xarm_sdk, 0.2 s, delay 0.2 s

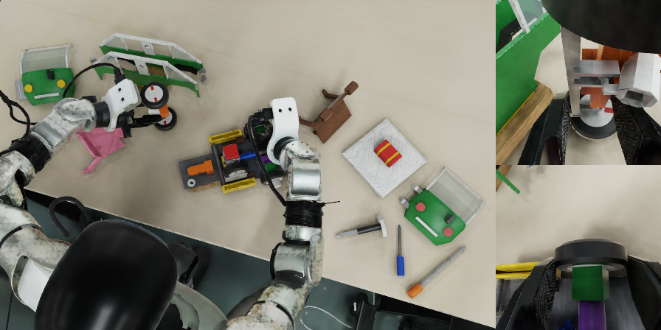R 397 -17 34, 45 63 -63, 57 -75 -34, 52. L 357 183 48, 59 -64 -49, -75 -66 -3, 31. Camera 55 -128 928, 28 11 -95, 36 -93 0
right.set_servo_cartesian([396.8, -16.9, 34.1, -152.0, -44.1, 17.0])
right.set_gripper_position(535)
left.set_servo_cartesian([356.8, 183.1, 47.6, -176.7, -60.5, -51.2])
left.set_gripper_position(324)

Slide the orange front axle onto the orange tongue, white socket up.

right.set_servo_cartesian([396.7, -16.8, 34.2, -151.8, -44.1, 16.8])
right.set_gripper_position(109)
left.set_servo_cartesian([355.5, 183.5, 44.8, -176.8, -60.1, -51.1])
left.set_gripper_position(479)
